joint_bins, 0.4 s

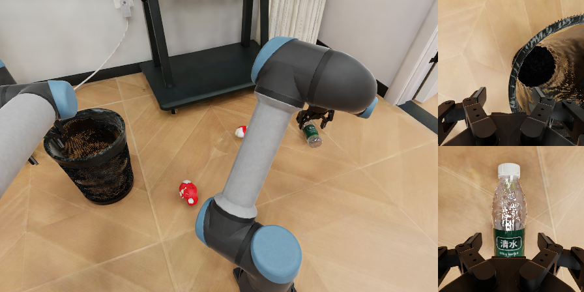R joints -237 -55 91 -126 -90 -41, 472 -703 54, 0 0 -100, -28 -96 0, 85. L joints -192 -94 108 -107 -93 -40, 479 243 276, 4 -6 -100, 47 -88 7, 70. Camera -202 5 852, 65 -27 -71, -38 -92 0

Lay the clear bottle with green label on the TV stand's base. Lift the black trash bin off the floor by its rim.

128 134 130 120 128 128 255 128 130 137 116 128 128 180
